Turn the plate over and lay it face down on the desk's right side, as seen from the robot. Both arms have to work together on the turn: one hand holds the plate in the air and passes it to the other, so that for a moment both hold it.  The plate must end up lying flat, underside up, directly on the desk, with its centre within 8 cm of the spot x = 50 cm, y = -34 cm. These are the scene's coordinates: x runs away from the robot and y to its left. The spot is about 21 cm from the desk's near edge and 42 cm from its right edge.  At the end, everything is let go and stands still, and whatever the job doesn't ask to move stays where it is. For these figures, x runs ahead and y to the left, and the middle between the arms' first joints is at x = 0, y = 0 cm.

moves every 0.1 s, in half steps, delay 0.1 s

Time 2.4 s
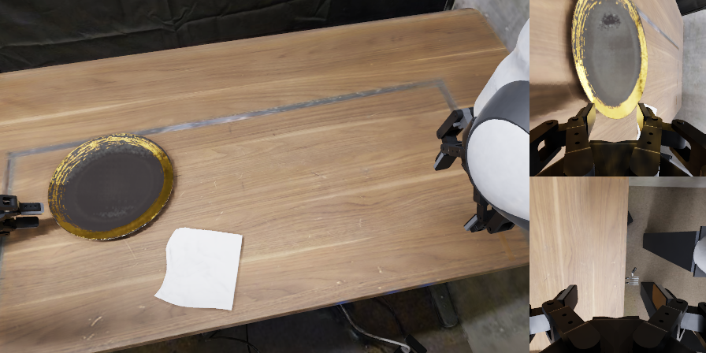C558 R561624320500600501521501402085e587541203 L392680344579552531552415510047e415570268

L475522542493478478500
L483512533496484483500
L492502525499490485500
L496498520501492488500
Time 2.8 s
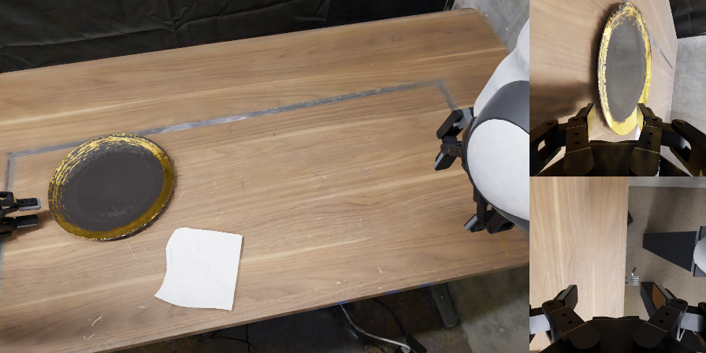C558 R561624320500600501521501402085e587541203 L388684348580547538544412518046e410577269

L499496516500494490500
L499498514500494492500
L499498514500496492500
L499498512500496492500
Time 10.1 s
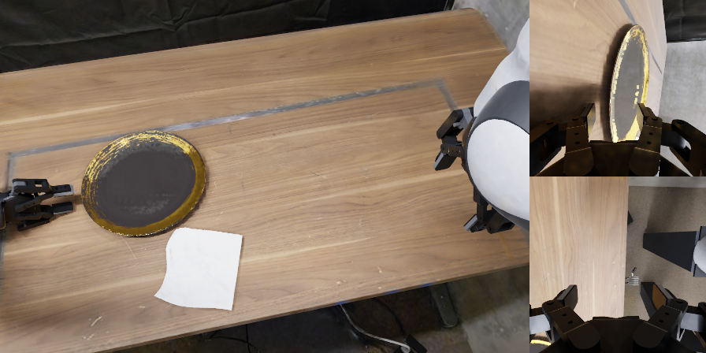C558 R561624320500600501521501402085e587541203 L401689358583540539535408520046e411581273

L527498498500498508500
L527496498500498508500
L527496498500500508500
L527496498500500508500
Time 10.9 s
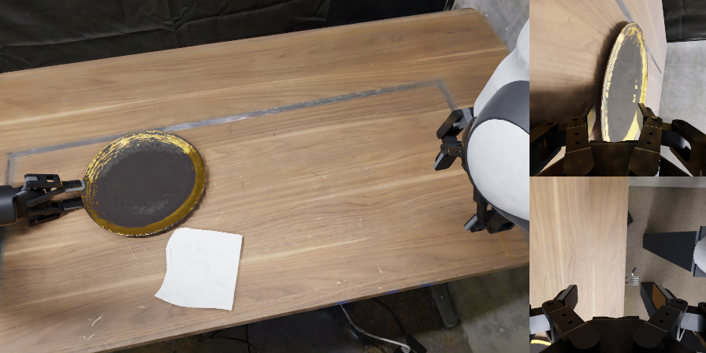C558 R561624320500600501521501402085e587541203 L406689360583540539535408520046e413580274

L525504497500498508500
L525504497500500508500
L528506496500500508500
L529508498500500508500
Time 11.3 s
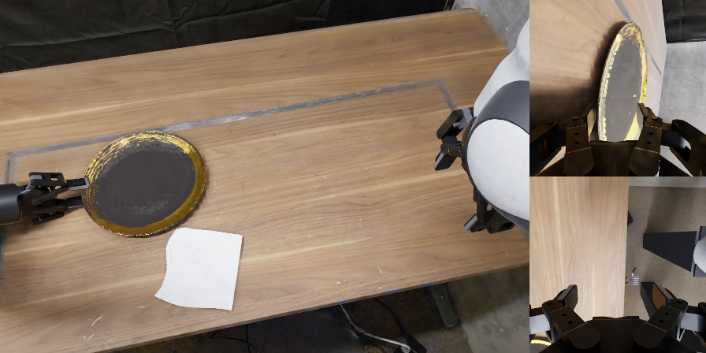C558 R561624320500600501521501402085e587541203 L407689361583540539535408520046e414580274

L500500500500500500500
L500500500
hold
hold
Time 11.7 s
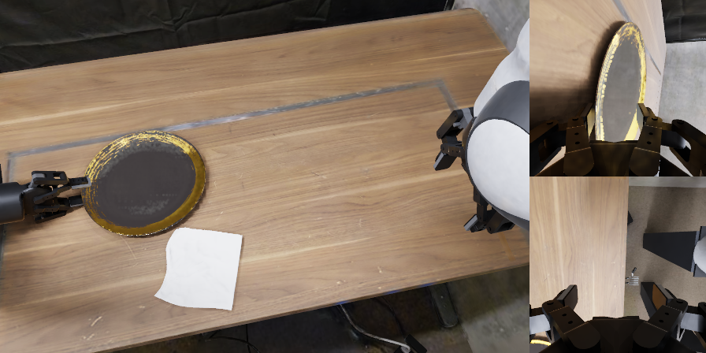C558 R561624320500600501521501402085e587541203 L408689362583540539535408520046e414580274

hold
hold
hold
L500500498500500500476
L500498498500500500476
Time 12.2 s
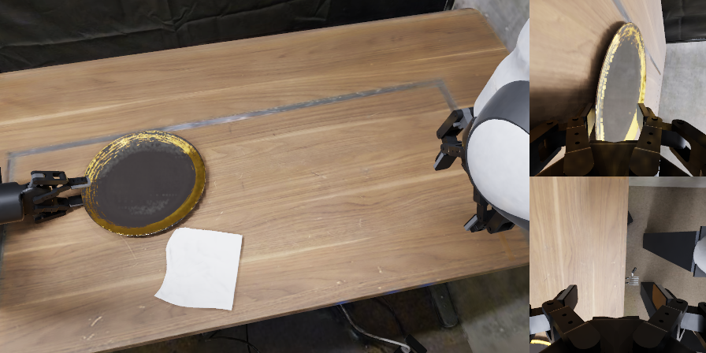C558 R561624320500600501521501402085e587541203 L408689362583539539534408520046e414580274

L500496498500500500460
L500496498500500500468
L500492498500500500478
L500490498500500500486
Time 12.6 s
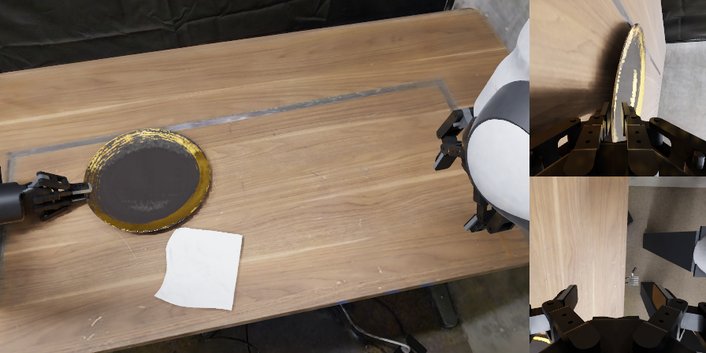C558 R561624320500600501521501402085e587541203 L408689362583539539534408520008e414580274

L498486498
L498480498
R497502505498500508500 L505464495496500501500
R494502511495500513500 L514448491489500502497
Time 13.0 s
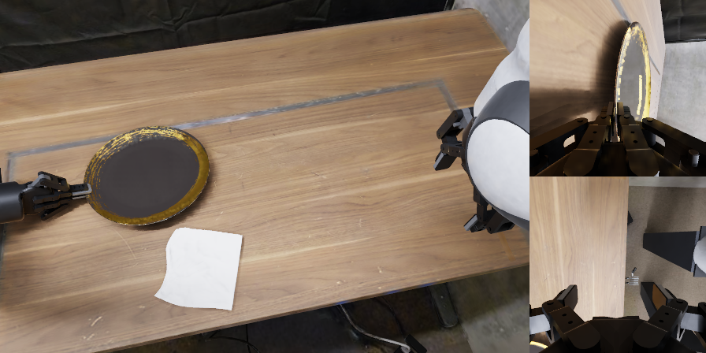C558 R561624320500600501521501402085e587541204 L408688362583539539534408520003e414579274

R485506523490500526500 L537418481477500503497
R476508534485498540500 L560396468462502506497
R469514548480498553500 L592374453445504508497
R464516560477498560500 L612360438434506510497
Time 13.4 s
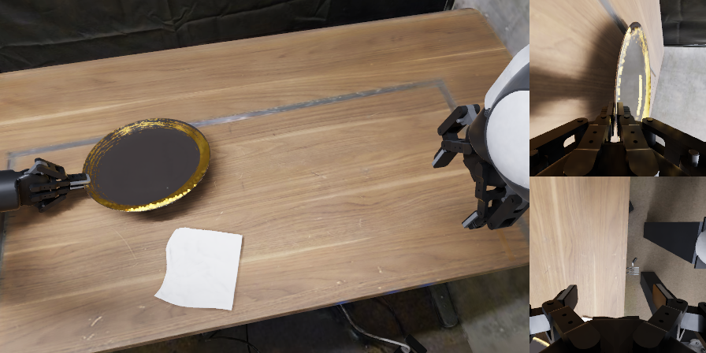C558 R560624321488599498521501402085e589540206 L411679363583541537531410530003e418573272

R463520568476498564494 L621358434430506513497
R462520570474498564494 L622362430428504513497
R462520570474498564492 L619378432428504513497
R463518568472496563500 L615392433428504513497
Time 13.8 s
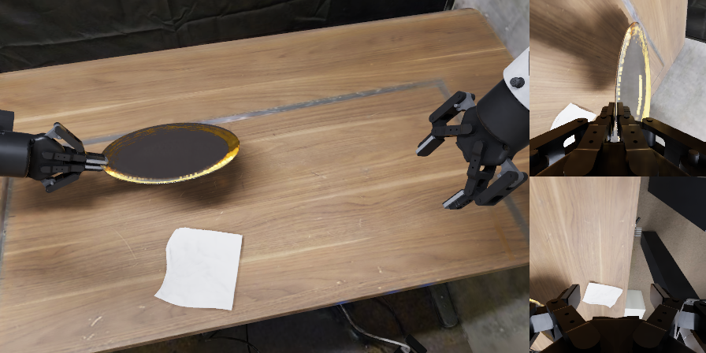C558 R556626329456589489521498402079e591536221 L428658359583552518533426559003e431558266

R465516568474496564500 L610408438428504513497
R467514568474496564500 L607420443426504512497
R466516570476496562495 L603432449426504512497
R468518573476496562495 L600440456428504513497
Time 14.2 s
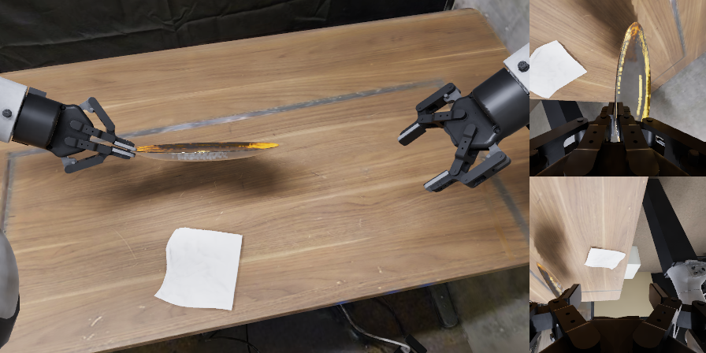C558 R550627336430568478524493403077e589534241 L446642354582556497535454582003e440550261

R471518569479496557494 L598452464428504513497
R475520566480496553500 L597460470430506513497
R481520557484498544500 L590474475434506512497
R487516548488498536500 L578486480440508511497
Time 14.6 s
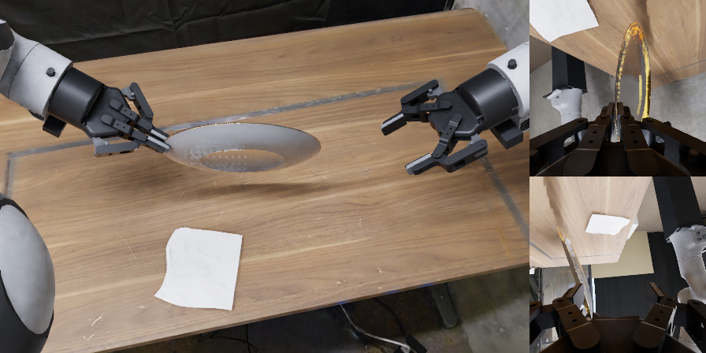C558 R546629343414542471527490404071e583537263 L463633350582552477535487593003e444550263

R496510538492500525500 L558500486450508512497
R498502528494500519500 L543508489459506511497
R500494520497502512500 L524510491471506510497
R500492516500502510500 L514508491482506508497
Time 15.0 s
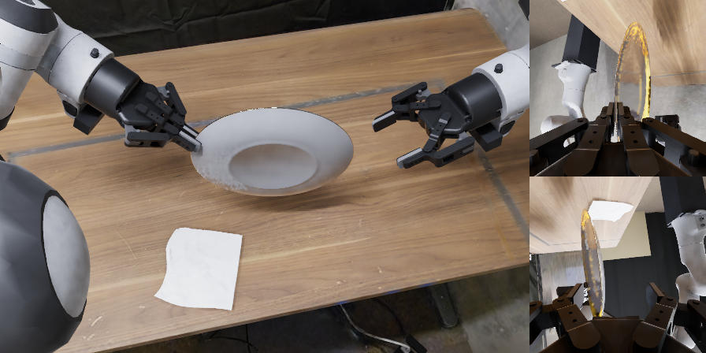C558 R544631347410530468530488405071e579541275 L474631348581546463536512593003e446553267

R499492512500502508500 L504504493490506508497
R500494510501502506500 L500502492494504507497
R500496510501502506500 L498500491496504507497
R500496508501502506500 L498500491499506506497
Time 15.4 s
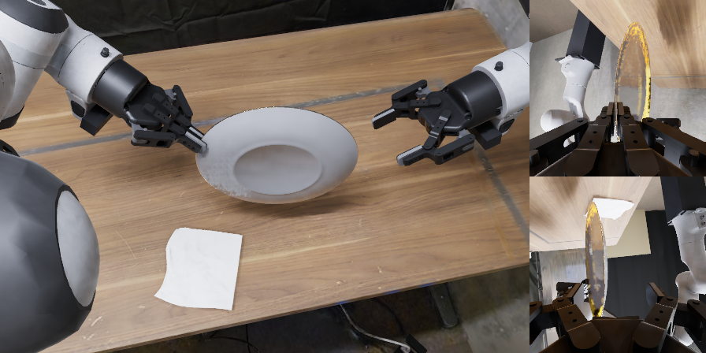C558 R544631348410530468530488405071e579541276 L475632348580545460536517592003e447555269

R500498508501502506500 L498500491499506506497
R500498508501502506500 L498500491499506506497
R500498508501502506500 L498502491499506506497
R500498508501502506500 L498502491499504506497
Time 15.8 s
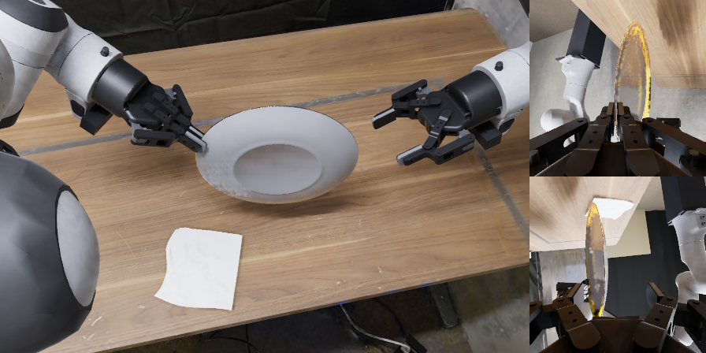C558 R544631348410530468530488405071e579541276 L475631348580544460536517592003e447555269

R500498508501502506500 L498504491499504506497
R500498508 L498504491499504506497
R501502506 L498504491499504506497
R501502504 L498504491499504506497
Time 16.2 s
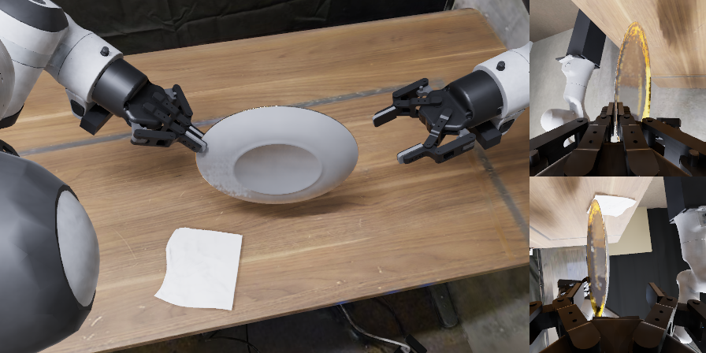C558 R544630348409528469529490405071e579542276 L475631348580544460536517592003e447555269

R499502504 L498504491499504506497
R497502503 L498504491499506506497
R497500503 L497502493501504506497
L499500496
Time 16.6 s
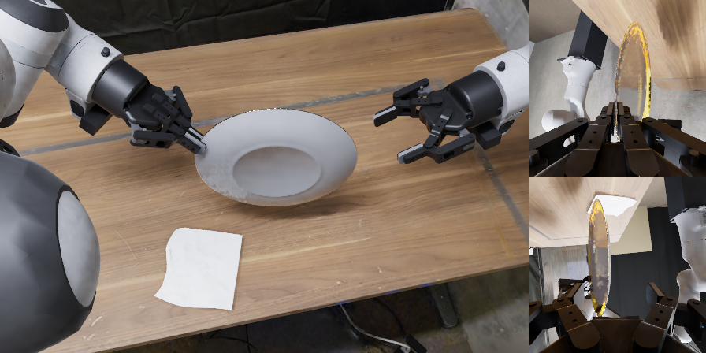C558 R544630349409527469529490405071e579542277 L475632348579545459537518591003e447555269

hold
hold
hold
hold
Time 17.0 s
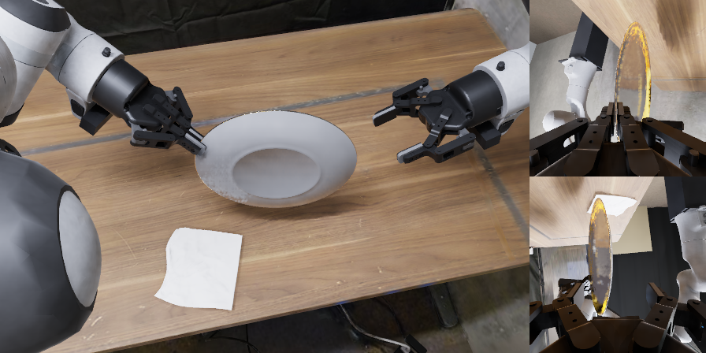C558 R544630349409527469529490405071e579542277 L475632347579546459537519591003e447555269

hold
hold
hold
hold
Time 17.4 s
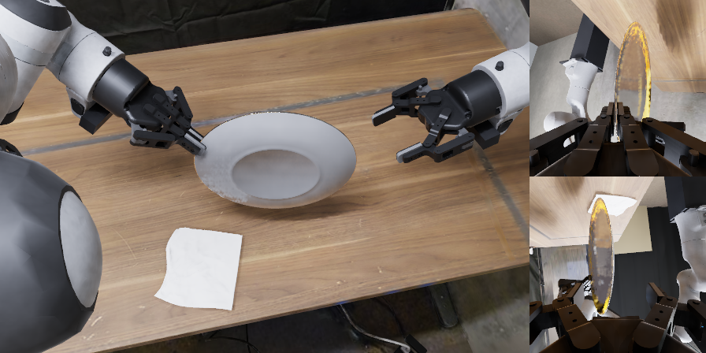C558 R544630349409527469529490405071e579542277 L475632347578547458538519591003e447555269

hold
hold
hold
hold
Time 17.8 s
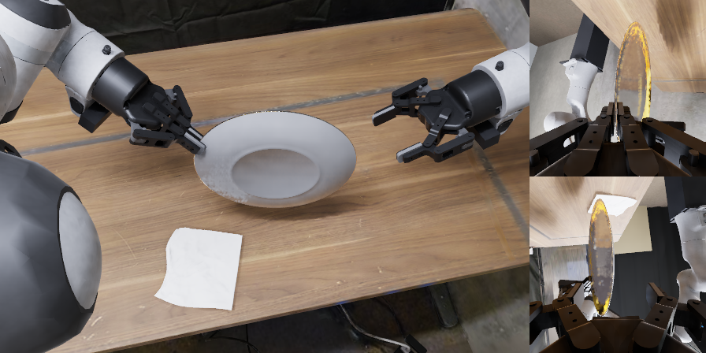C558 R544630349409527469529490405071e579542277 L475632347578547458537519591003e447555269

hold
R483506494498500500500
R465512490497498497500
R438520484493498496493
R421530479489498494493
R421532479490498492491
R431530479490500492500
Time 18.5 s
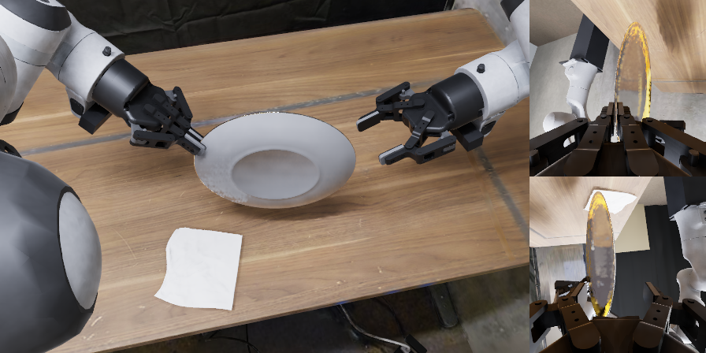C558 R537632348410526466532488406064e578542277 L475632347578547458537519591003e447555269

R454522484493502492500
R476516489495504493500
R491510494497504493460
R497506495497504495460
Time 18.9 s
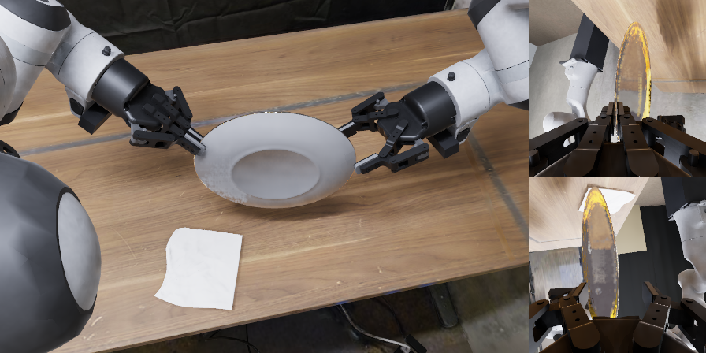C558 R530635346411527464533485407062e575543277 L475632347578547459537519591003e447554269

R497504495497504495460
R497504495497504495460
R497504495497504495469
R497504495497504495478
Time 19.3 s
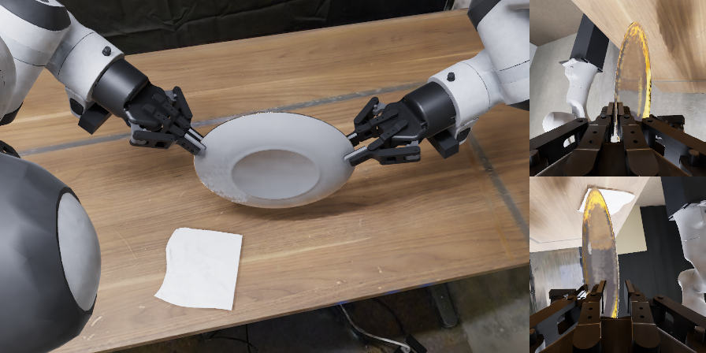C558 R530635346411527464533485407016e575543277 L475632347578547459537519591003e447554269

R497504495497504495489
R497502495
R497502497
R498502498
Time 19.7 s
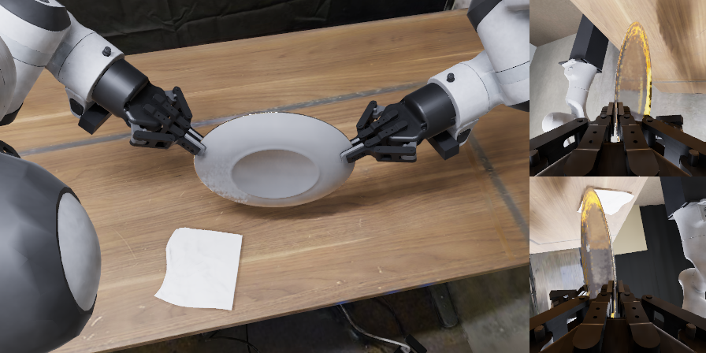C558 R530635346411527464533483407004e575542277 L475632347578547459537519591003e447554269

hold
hold
hold
hold
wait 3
